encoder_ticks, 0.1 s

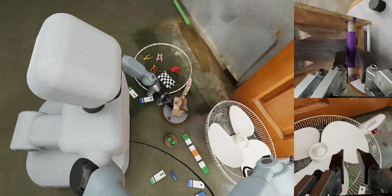R joints -109 -57 64 90 149 -27 22, 668 -201 553, 57 9 -82, 16 -99 0, 21. L joints 79 -45 -3 -83 49 -18 -1, 364 220 90, 61 -52 -60, -63 14 -77, 13. Camera 159 -190 1290, 1 38 -93, 100 -3 0
804,1398,2781,3070,3738,1740,2296,21,2950,1541,2016,1105,2605,1849,2039,13

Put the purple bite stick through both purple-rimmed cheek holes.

804,1398,2781,3070,3738,1740,2296,20,2951,1540,2016,1102,2606,1854,2041,0
